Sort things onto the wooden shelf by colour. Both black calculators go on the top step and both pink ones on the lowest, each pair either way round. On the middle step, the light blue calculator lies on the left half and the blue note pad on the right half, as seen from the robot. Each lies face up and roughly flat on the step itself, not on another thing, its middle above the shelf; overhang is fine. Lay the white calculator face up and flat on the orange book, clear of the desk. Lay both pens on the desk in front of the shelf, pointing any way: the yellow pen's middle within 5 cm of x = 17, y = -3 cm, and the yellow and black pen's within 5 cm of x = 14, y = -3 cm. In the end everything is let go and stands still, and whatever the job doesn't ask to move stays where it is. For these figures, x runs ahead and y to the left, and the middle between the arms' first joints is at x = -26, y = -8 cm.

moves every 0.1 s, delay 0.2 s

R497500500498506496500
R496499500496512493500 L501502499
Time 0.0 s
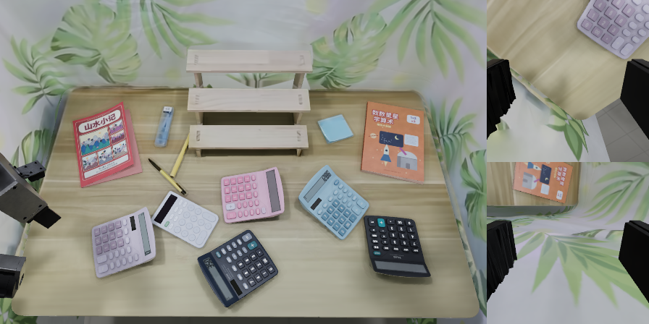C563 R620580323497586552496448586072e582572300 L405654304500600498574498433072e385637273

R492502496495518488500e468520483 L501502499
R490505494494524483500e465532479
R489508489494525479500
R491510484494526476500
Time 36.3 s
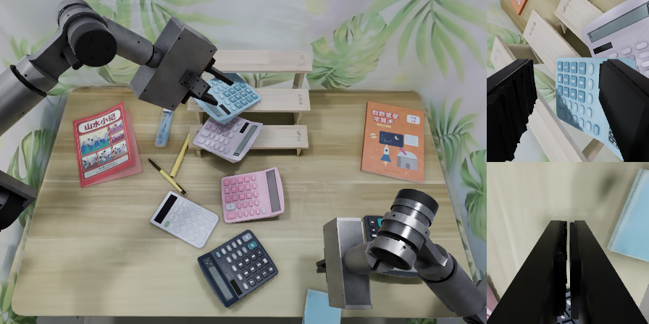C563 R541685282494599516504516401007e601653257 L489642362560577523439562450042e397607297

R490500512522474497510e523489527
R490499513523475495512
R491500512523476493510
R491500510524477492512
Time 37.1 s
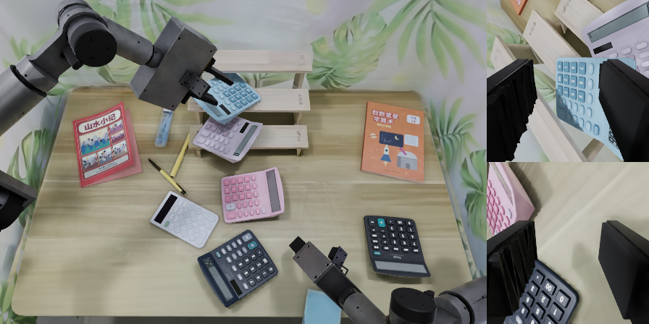C563 R532684291473571565569561461043e614645273 L489642362560577523439562450042e397607297

R504498496523479487500
R508497492524479486500
R512497490523480485500e498489512
R516497485523481486500e497490511
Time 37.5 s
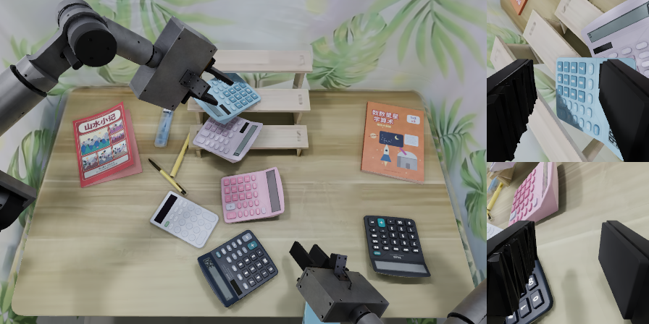C563 R533683290461551577585552509043e616640279 L489642362560577523439562450042e397607297

R519496481524481485500
R524496475524481485500
R527496472524481485500
R525499470524484484500
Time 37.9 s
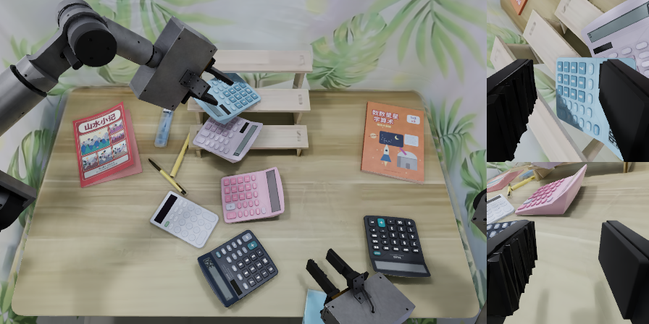C563 R541681284448532579585520548043e615638282 L489642362560577523439562450042e397607297

R523500470525486484500
R519502469526488483500
R515503468526491482500
R510506468525493481500
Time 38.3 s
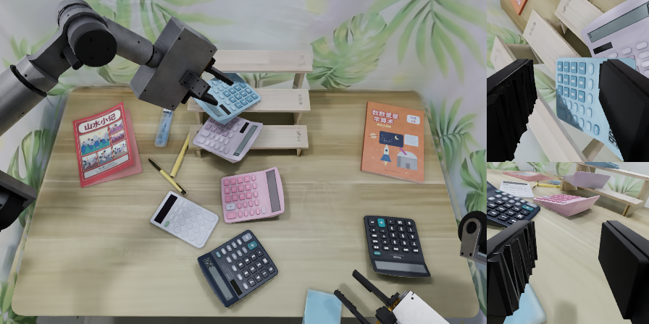C563 R552680271435515575571476566043e615641278 L489642362560577523439562450042e397607297

R506508468525495481500e503520471
R501510468525498480500e506521467
R498513470524500478500
R493514470523500477500
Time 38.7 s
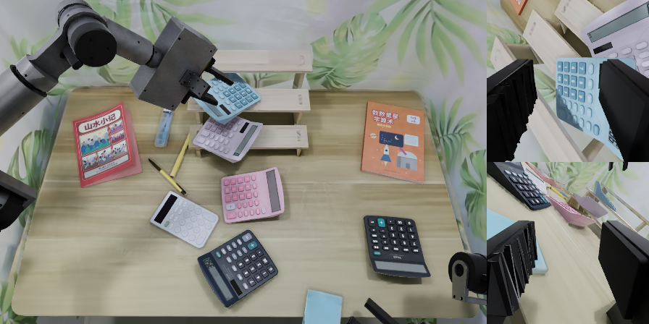C563 R556683258432505573551432553043e613649267 L489642362560577523439562450042e397607297

R491514471523501477500
R489514475521502478500e507513464
R488514478519502480500e512511466
R492512491514502485500
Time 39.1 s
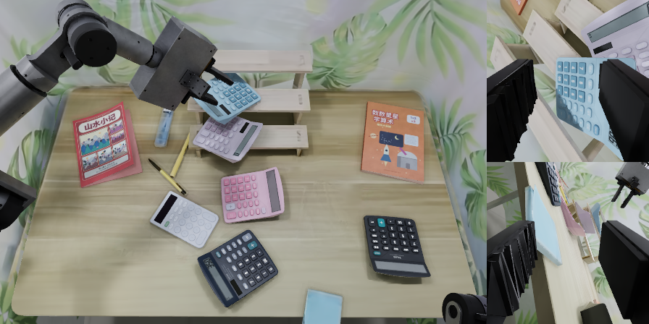C563 R552688246433501574521405521043e611656253 L489642362560577523439562450042e397607297

R490509501509501489500
R494504502505501495500
Re507501496
Re508501498
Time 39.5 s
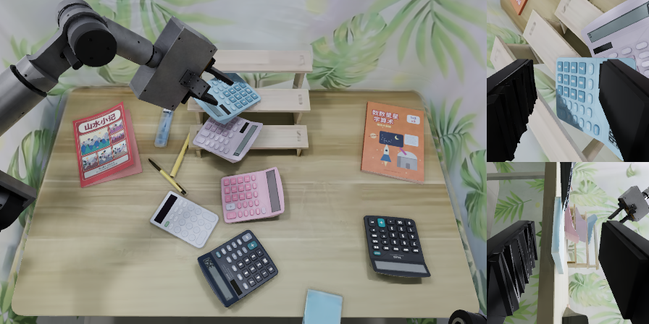C563 R549693242435501576501400501043e613659244 L489642362560577523439562450042e397607297

hold
hold
hold
hold
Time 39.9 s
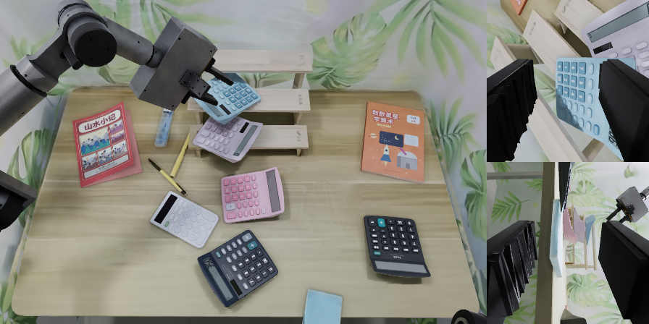C563 R548693242435500576501400501043e614659244 L489642362560577523439562450042e397607297

hold
R496504509
R493508517501499499500
R490505522
R489502524e509496513
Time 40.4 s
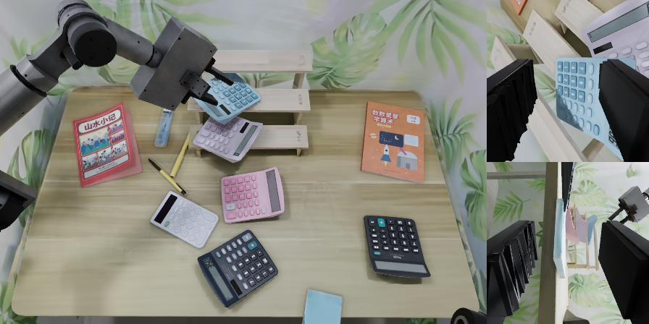C563 R547694244435500576501400501043e614658245 L489642362560577523439562450042e397607297

R491500519e513498508
R496500514
R498500507500500500460
R500500502500500500460
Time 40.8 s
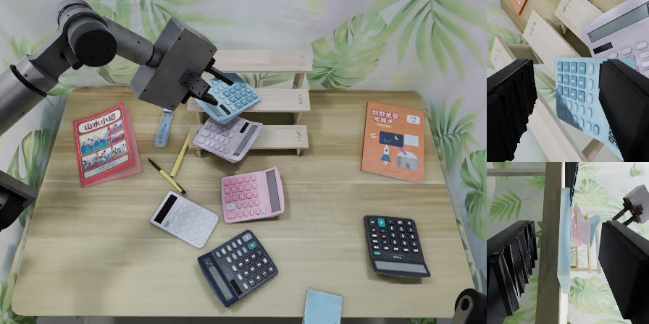C563 R543695253435500576500400500043e616657250 L489642362560577523439562450042e397607297

R500500500500500500484
hold
R500500500500500500495
R500500500500500500495
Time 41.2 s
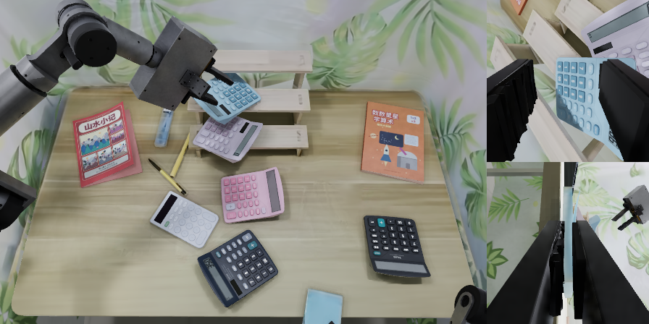C563 R543695254434500575500400500005e616657251 L489642362560577523439562450042e397607297

R500500500500500500495
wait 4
R500489499
R500478499
R500463499
R500451500e510494516
R497453509e511492518
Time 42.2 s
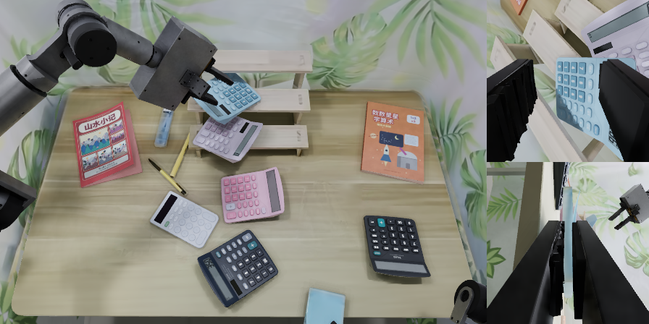C563 R543688254435500576500400500005e616656254 L489642362560577523439562450042e397607297

R497458518500501500495
R491469536501502499495
R486481552502503498495
R488486560502505499500
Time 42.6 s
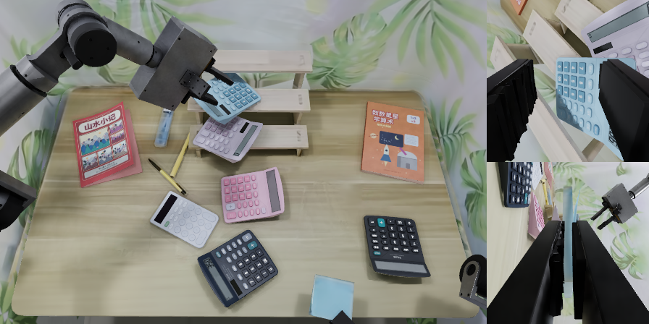C563 R541669259435501576499400500003e618651264 L489642362560577523439562450042e397607297

R490490563502505499500e509476530
R492492564501506498495e511477527
R495493564500508499495
R495493564500508499495
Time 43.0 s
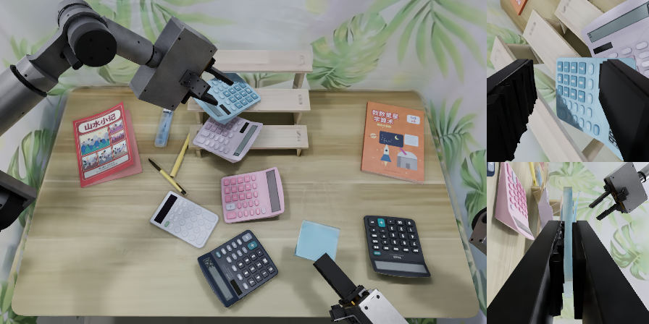C563 R536664285440501580496400498005e619641278 L489642362560577523439562450042e397607297

R495494564499508499495
R495494564499508500495
R495493564500508500495
R494494564501508501495
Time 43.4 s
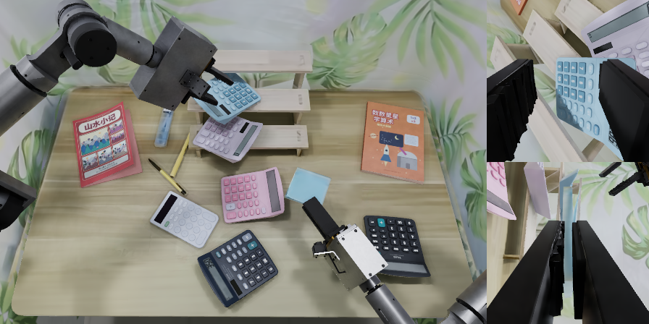C563 R533663312450503587494400501005e620632287 L489642362560577523439562450042e397607297

R493495563501508503495e496493505
R493498558501507503495e494498501
R493500554501506503495
R494503540501504502495
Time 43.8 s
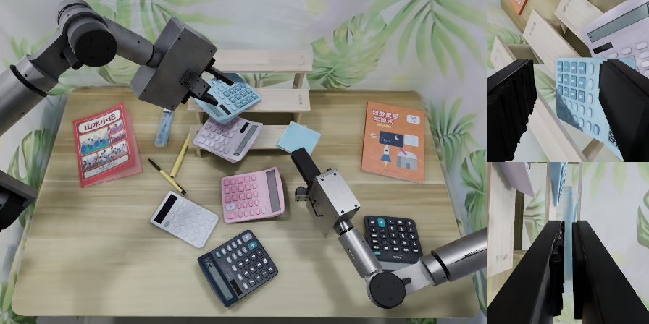C563 R530661340460502592497400501005e618627291 L489642362560577523439562450042e397607297

R495504526
R498503512
R500501502
hold
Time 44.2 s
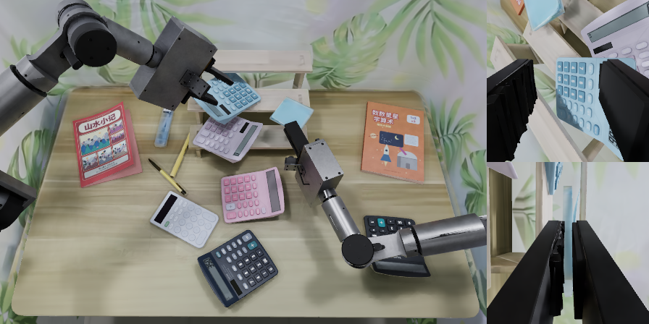C563 R527663355465501593499400500005e614626292 L489642362560577523439562450042e397607297

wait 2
R497503509500500501495
R494506518
R494509522
R494510522
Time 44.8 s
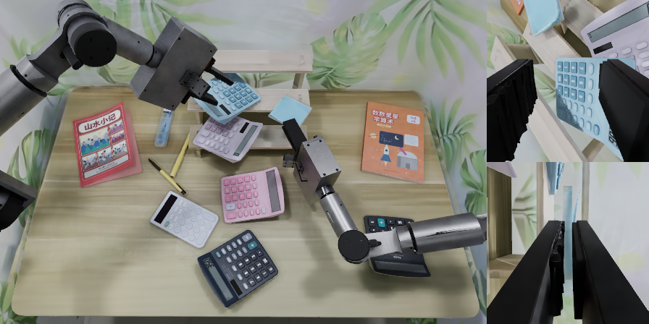C563 R526664358464500593500400500005e613626291 L489642362560577523439562450042e397607297

R496509517
R497507512
R498503506500500501531
R499500501500500501531
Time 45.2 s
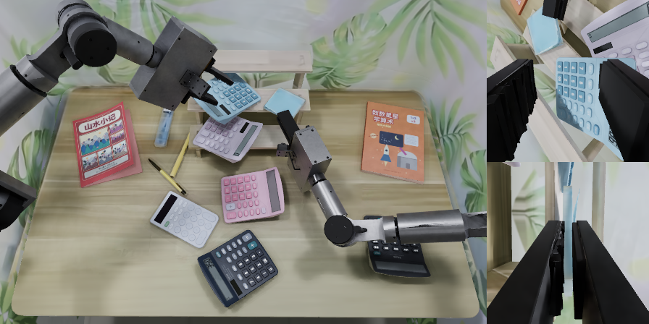C563 R524668366464500593500400500005e609627290 L489642362560577523439562450042e397607297

R500500500500500500511
hold
hold
hold
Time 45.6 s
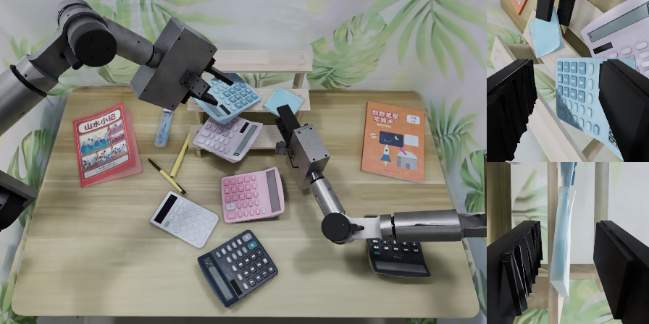C563 R524669368464500593500400500036e608627290 L489642362560577523439562450042e396608297

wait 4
R503500491 L496503498501503497500
R505500483 L491505496501507493500
R507501472 L484509493502511490500
R510501463 L481511491504513487500
R508499468 L478514489504513485500
R507496476 L477514489505513483500
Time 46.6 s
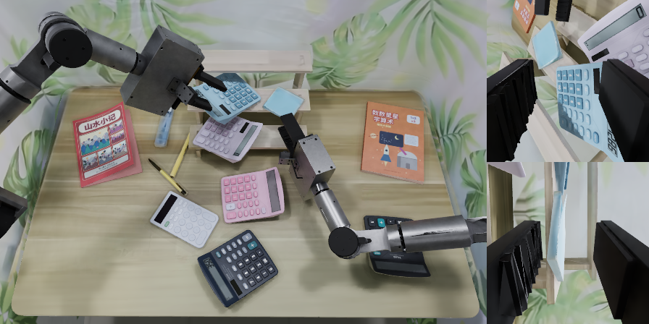C563 R526667358465499594502400500036e611628290 L485644360571568516441571462042e391613293

R504490487 L476515482505513482500
R500486496 L474517476505513482500
R500491500 L476520465503513483500
R500497500 L477521455501512485500
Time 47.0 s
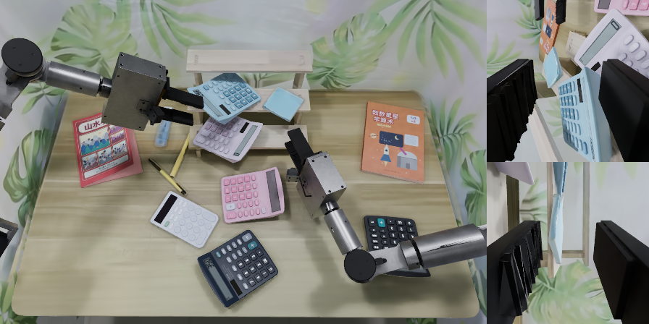C563 R528665349464500593501400500036e615629289 L475650353589546504455587481042e384623283

L482519455499509489500e506535473
L487517458498507493500e524544471
L491516450496507495500
L493516443493508497500
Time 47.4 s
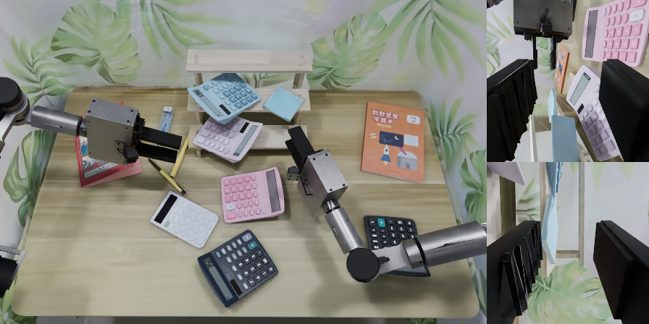C563 R528663349464500593501400500036e616628290 L466659334595529488470595490042e384635273

L497519437489508504500
L502518437487506509500e500520463
L508517436484505516500e503517467
L514514438482504521500
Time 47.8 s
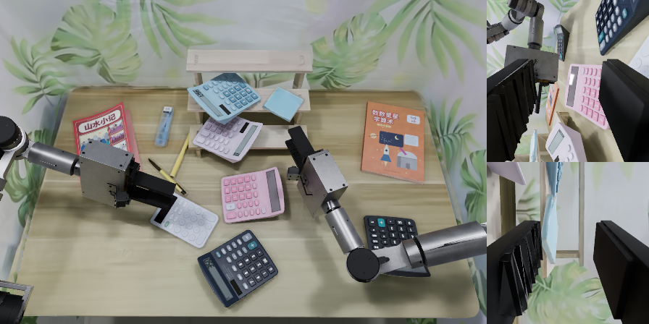C563 R528663349464500593501400500036e616628290 L464666309592527474467593481042e385646259

L517515443483504521500
L519518449485503520500
L518517466491502513500
L516515482496501506500
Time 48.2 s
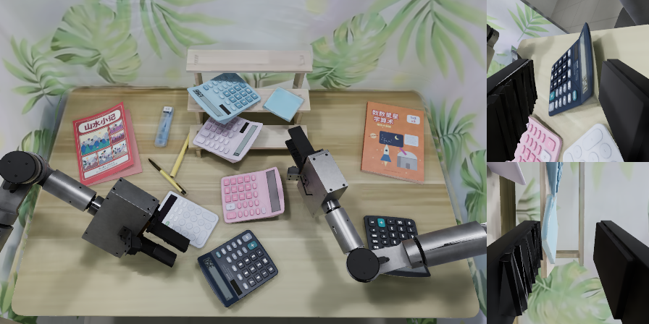C563 R528663349464500593501400500036e616628290 L470673283580545459441570461042e385650250

L509508492
L502502498
hold
hold
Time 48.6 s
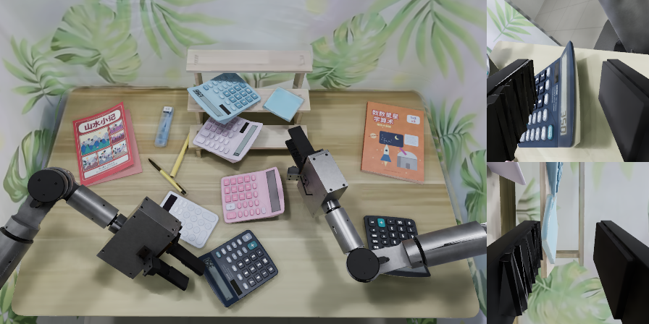C563 R528663349464500593501400500036e616628290 L476677275575548455434562457042e388652248

L508508498
L516516497500501499500
L520520496
L522521497
L517516497
